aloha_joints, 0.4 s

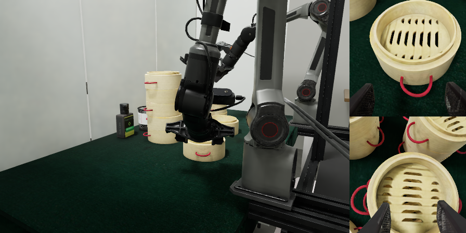R joints 7 79 -53 -16 34 7, 360 -300 207, 59 -8 -80, 11 -98 18, 43. L joints 21 95 -11 95 -55 -11, 192 190 81, 36 -73 -59, -91 -42 -3, 64. Camera -106 773 289, 53 -82 -22, -84 -54 0
[0.373, 1.652, -0.187, 1.650, -0.965, -0.197, 0.64, 0.118, 1.381, -0.933, -0.282, 0.598, 0.115, 0.43]

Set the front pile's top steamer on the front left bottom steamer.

[0.393, 1.672, -0.178, 1.681, -0.995, -0.206, 0.64, -0.055, 1.432, -1.091, -0.091, 0.830, 0.018, 0.42]
